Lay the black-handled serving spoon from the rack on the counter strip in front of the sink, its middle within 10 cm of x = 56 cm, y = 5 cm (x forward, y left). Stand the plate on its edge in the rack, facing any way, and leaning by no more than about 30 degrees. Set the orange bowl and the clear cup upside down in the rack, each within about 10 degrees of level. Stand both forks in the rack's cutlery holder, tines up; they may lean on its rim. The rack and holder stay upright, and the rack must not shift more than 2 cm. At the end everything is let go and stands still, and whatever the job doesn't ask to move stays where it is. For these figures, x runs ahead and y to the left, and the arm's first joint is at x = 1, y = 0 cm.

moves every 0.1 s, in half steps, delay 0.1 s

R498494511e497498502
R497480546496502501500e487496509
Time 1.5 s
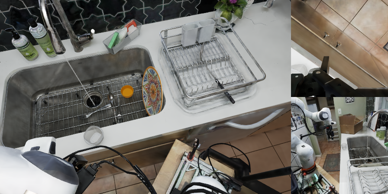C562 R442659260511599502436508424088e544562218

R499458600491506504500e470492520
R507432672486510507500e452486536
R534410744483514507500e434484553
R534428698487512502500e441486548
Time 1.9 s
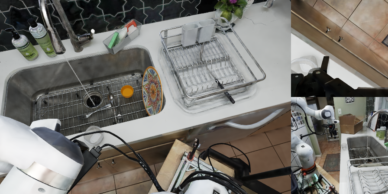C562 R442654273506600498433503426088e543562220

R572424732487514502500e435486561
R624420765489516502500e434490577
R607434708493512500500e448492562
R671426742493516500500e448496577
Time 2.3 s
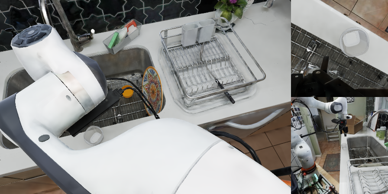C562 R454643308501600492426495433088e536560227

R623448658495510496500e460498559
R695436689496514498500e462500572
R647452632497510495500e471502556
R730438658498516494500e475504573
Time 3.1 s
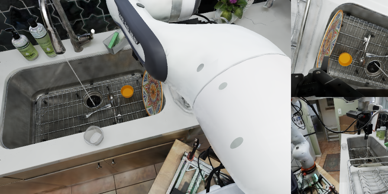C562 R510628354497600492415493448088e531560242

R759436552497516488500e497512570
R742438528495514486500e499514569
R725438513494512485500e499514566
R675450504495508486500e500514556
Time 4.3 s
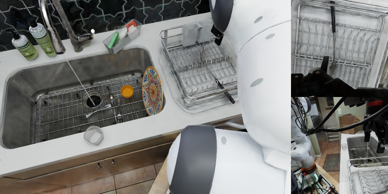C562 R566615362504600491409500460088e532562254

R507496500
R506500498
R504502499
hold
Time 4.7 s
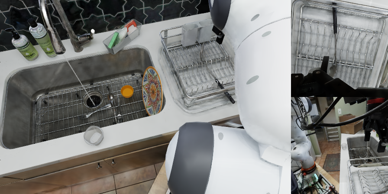C562 R567615362505599490409500459088e532563255

hold
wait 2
R501526504501500502493
R502550511501498502493
R508598522503496501480
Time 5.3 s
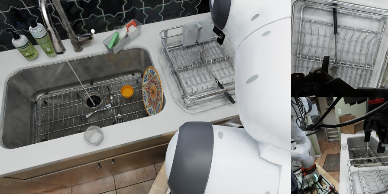C562 R567615362505599489409500459083e532563255

R511638534503494501486
R514670539503494501473
R513684540504494502482
R510678539505494504472
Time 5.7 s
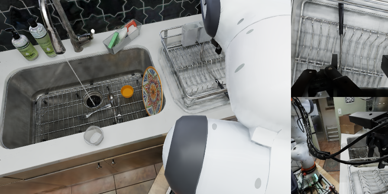C562 R570633366507599489410502456062e531564259

R506664537505494507480
R503634529507496507484
R500610524507498507493
R495588518507500507493
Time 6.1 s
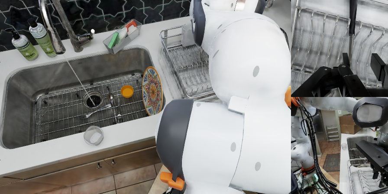C562 R572656371508599488412501453035e529567267

R493574515507500507500
R491570511509500506500
R488568508508502504500
R487564506506502505500
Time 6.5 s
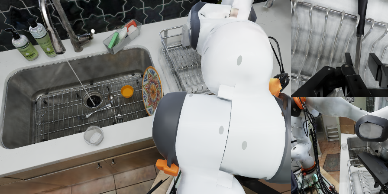C562 R573668372508599488412501452031e528569271

R486556505506502505500
R486538505507502507500
R486522505509502506500
R486510505509502506500
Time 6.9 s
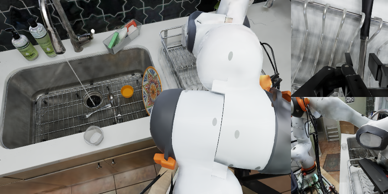C562 R573675372508599487412501452031e527571274

R486506505509502506500
R485504503507502507500
R487504502507502507500
R488504501506502505469
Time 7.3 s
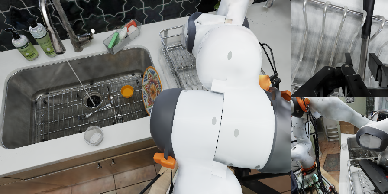C562 R573676373508599489412501452031e527571274

R491500497505502504469
R492498496502502503472
R494496495501502502481
R501496497503500501490
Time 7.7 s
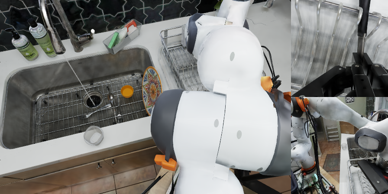C562 R571676373505599491412500452007e527570273

R501502497500500500495
R502504499
hold
hold
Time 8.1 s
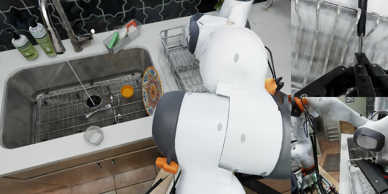C562 R571675373505600492412500453003e528570271

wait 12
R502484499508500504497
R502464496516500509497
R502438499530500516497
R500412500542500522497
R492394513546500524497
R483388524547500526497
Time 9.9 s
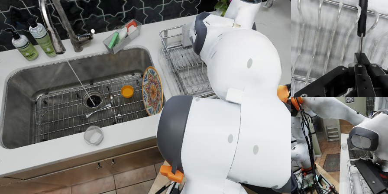C562 R572671374500600502412501453003e530567267

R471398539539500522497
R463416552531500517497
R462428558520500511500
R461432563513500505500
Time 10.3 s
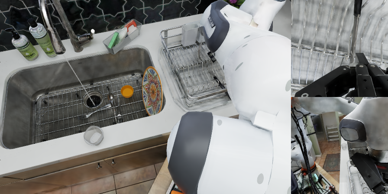C562 R568658379490598519412500453000e532564258

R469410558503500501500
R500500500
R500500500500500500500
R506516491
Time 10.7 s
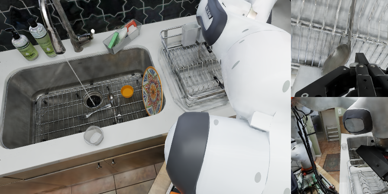C562 R564652384488597522413501451000e532564259

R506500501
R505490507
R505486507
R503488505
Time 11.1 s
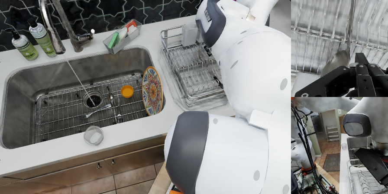C562 R565654383489597521413500451000e532564259

R501488502
R498490501
R496492501
R496494501
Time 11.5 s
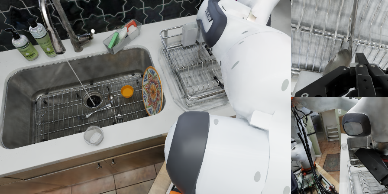C562 R565653384489597522413501452000e532564259

R497498499
hold
hold
hold
R506512488489500495522
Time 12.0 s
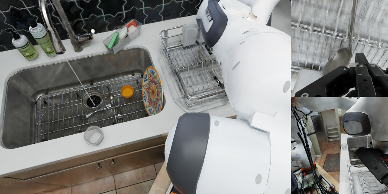C562 R565653384489597523413501451000e532564258

R514524478480502489522
R527542462466502482524
R540556453456504475515
R542562459455504473509
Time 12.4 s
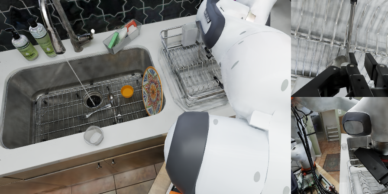C562 R566656380492598515413500450024e531564260

R541564467460506474500
R534564479468506478500
R530562484475506481500
R525560490483504485500
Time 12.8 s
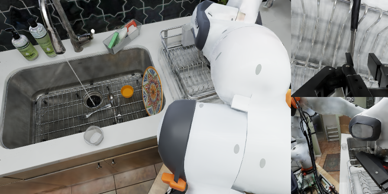C562 R570665375500600499413500450029e529567266

R520558494488504489500
R518550498492504491500
R516544501496504491500
R514532503497504492500
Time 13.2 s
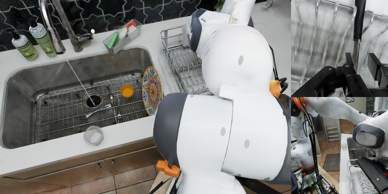C562 R571673373503600493413499450029e528569271

R511522502498504494500
R510514500499504496500
R508508502499504496500
R508508502
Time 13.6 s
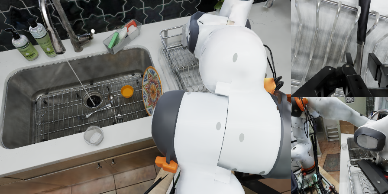C562 R571675374504600492413500450029e527570272

R507508500
R507508500499504496470
R507506500501504497470
R506504498501502497473
R505502497499500498483
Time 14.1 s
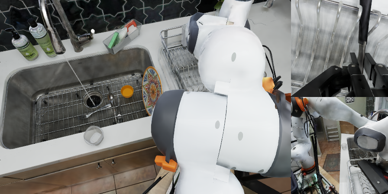C562 R572676374505600493412501452012e527570273

R503500498499500498492
hold
hold
hold
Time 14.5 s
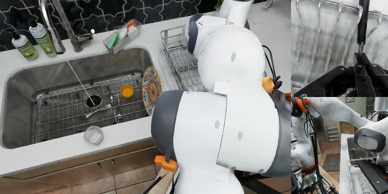C562 R572676374506600493412502453004e527570273

hold
hold
hold
hold
hold
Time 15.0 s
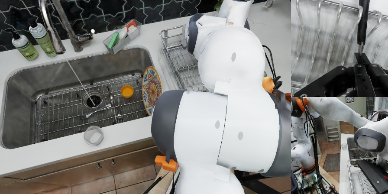C562 R572676374506600492412502453004e527570273

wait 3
R501484497508498504496
R502468496516498509496
R501452494523498513496
R497436495529498517496
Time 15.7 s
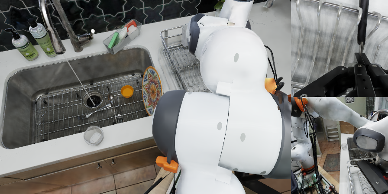C562 R573675374506600494412502453003e528569271

R487426502534498521497
R478420508537498523497
R469422522539498524497
R461426532537498526497
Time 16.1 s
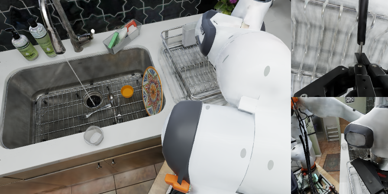C562 R575666374500600507412503453003e531566263

R452434547532498522497
R449440560527498518497
R446440566519498514497
R446436573514498510497
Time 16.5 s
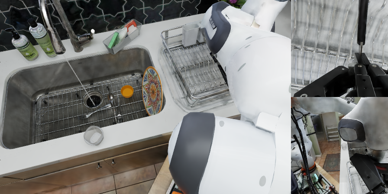C562 R571658379492598520412503453003e533564258

R455414565506498505497
R462396555497500502497
R463384538490500500497
R462380526485498496497
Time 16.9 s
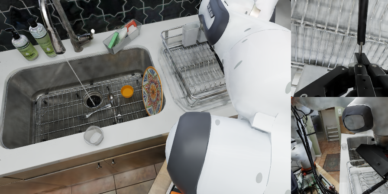C562 R566647385491597522413503451003e532564259

R445400504485492493497
R428424487487488492497
R396458458489480491497
R368480431493472493497
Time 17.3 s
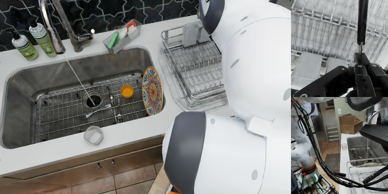C562 R561634385494599516415503447003e531564258

R345492405494466495497
R333500384495462496497
R332502373496460498497
R334504369497460499497
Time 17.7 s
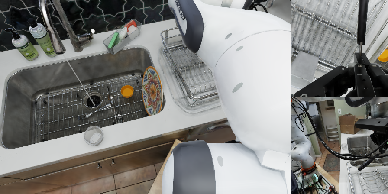C562 R541633375499599510426506433003e531561249

R336506368497460499497
R340510370497460499497
R341512371496460498497
R344512372495460496497
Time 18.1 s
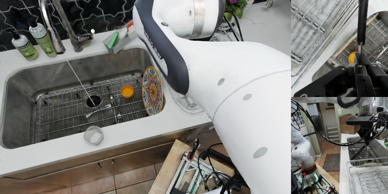C562 R518634359500600508442507419003e534560235

R345512373495460496497
R348510374493462497497
R349510376493462497497
R353510378492462496497
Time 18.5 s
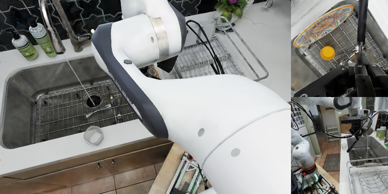C562 R495636342503600506461507408003e536560227

R351510379494462495497
R352510381494462495497
R349514383495462496497
R349516386496464498497
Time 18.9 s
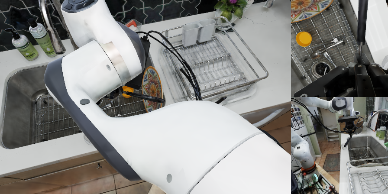C562 R473639326507600506482507402003e537560224

R345522391500466500497
R339528397503468501497
R332540407508472502497
R329548414514474503497
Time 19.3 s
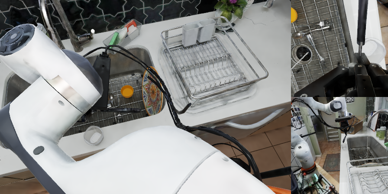C562 R451642311509599510501510401003e534560224

R328558426521476505497
R329564435526478506497
R332570443532482507497
R333574447535484508497
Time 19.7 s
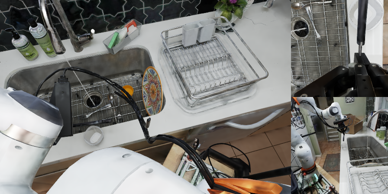C562 R427650300507597524515523404003e526560228

R342572451533486509497
R349566453531488510497
R369556464524492510497
R386550472520494508497
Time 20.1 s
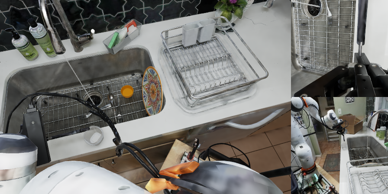C562 R407661293501590543523542412003e515561233

R410544479513498508497
R427540485509498506497
R442538486505500507497
R453538488503500505497
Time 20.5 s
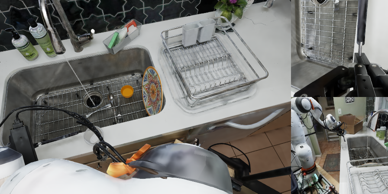C562 R397668291498586551525550417003e506563238

R465540488
R469542487
R475544488
R478544489499502506497
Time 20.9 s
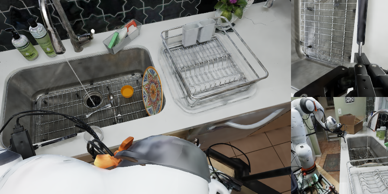C562 R394674291498585553526551418003e502565241

R480542489499502506497
R482540488
R485528489
R488516489
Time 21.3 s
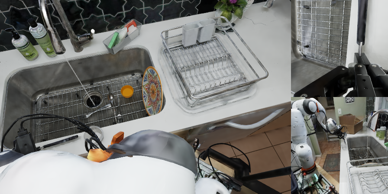C562 R393680290497585553525552418003e499566243

R488506489
R489500491
R489500491498502504516
R489500491498502504516
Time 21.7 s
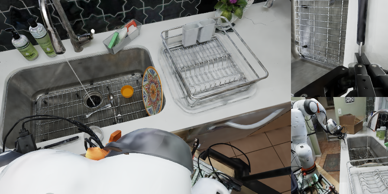C562 R393681290497585553525552418004e498566244

R490500492498502504515
R494500495498502501506
R498502497
hold
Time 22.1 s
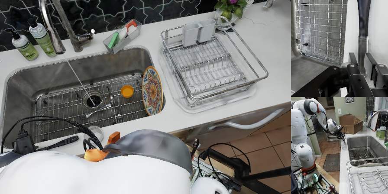C562 R392681289496585553524552418019e497566243

hold
R501504497
R501504497
hold
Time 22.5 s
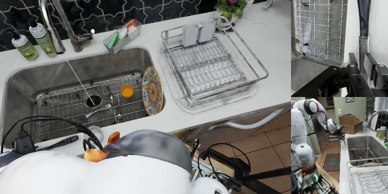C562 R392681289496585553524552418019e497566243

hold
hold
hold
hold
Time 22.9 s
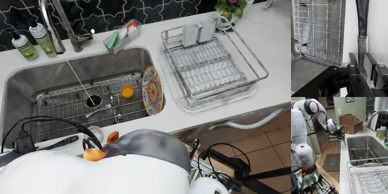C562 R391682289496585552523551417019e497567244

hold
R502484496499500498510
R503470493499500496510
R503446486499500496520
R505426479501498497512
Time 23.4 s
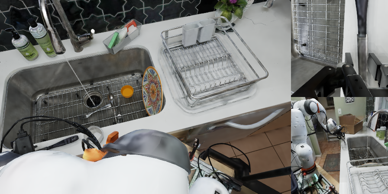C562 R391680289497586551523550417030e497566243

R515412473502496492523
R527406469504492485514
R551420468504482463521
R568436468504474446513
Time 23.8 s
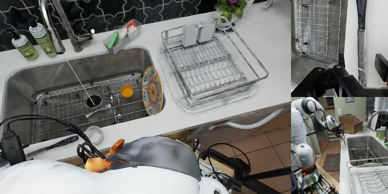C562 R392670285501586551527549417052e500565240

R588452469505464426516
R598460469503458413509
R607468472507456408516
R607476475510454406508
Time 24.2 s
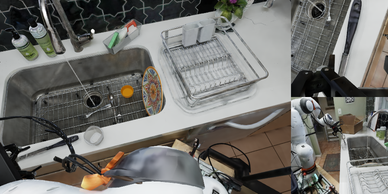C562 R405662279523580555556535425073e502564237

R610492487522452412512
R612500501534448419505
R618518516545446435506
R625528526553444447500
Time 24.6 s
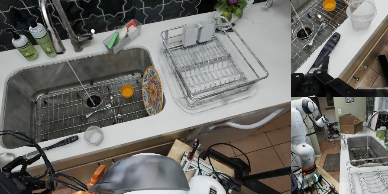C562 R422662275541560568581509443086e500565235

R620532534555446460500
R615528537556448471500
R599518534549456483500
R584510530544460489500
